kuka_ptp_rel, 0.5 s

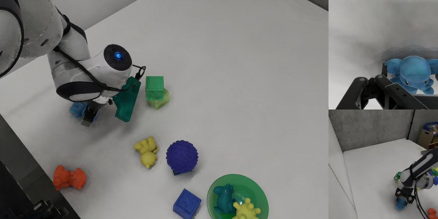R joints 21 51 5 -111 50 153 -145, 475 286 13, -18 38 -91, -84 -54 -6, 72. Camera 283 -246 831, 38 38 -84, 71 -70 0

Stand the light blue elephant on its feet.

PTP_REL {A1 3.58, A2 -5.60, A3 -5.05, A4 -0.61, A5 -5.10, A6 -9.41, A7 16.21}
GRIP(31.5)
